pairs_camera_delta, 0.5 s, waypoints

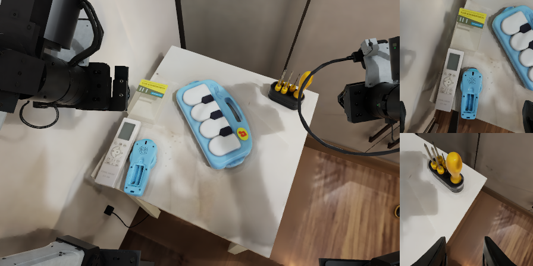R 302 -72 565, -5 -18 98, 98 -17 1, 31. L -177 -71 483, 5 -4 100, 100 4 -5, 98. Camera 709, -2 -43 -90

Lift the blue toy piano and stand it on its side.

R: position x=-150 y=-30 z=+119 rotation rx=-21.1 ry=-0.2 rz=-10.8 grip=-1
